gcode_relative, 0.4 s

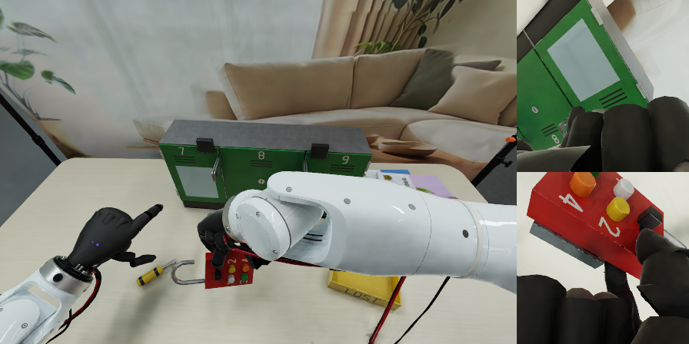R 366 81 163, -48 41 -78, -88 -22 43, 21, tips -4 -136 189, -3 -165 188, -20 -127 109, -5 -129 101, 11 -124 92. L 447 257 157, 56 -42 -72, 76 -9 64, 93, tips -63 75 188, -55 183 194, -34 122 110, -15 126 104, -3 128 97. Camera 161 -12 613, 71 1 -70, 0 -100 -1

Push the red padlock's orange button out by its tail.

T1 G91 G1 X41.7 Y-8.5 Z17.8 A-3.4 B-9.4 C-3.3 S0.0
T2 G91 G1 X-2.0 Y10.3 Z4.2 A7.3 B-4.1 C-1.7 S94.6
